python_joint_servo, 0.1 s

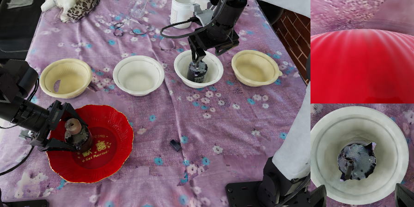R joints 14 107 90 -64 -1 -5, 373 -213 112, 14 5 -99, 33 -94 0, 76. L joints -10 85 37 -45 49 -83, 167 148 51, -18 -74 -65, 97 -26 3, 64. Camera -82 -6 557, 55 -8 -83, -9 -100 4
right.servo_j([0.252, 1.866, 1.568, -1.122, -0.013, -0.086])
right.gripper.move(0.076)
left.servo_j([-0.182, 1.482, 0.643, -0.794, 0.864, -1.456])
left.gripper.move(0.064)

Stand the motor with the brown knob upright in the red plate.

left.servo_j([-0.184, 1.532, 0.644, -0.793, 0.890, -1.442])
left.gripper.move(0.023)
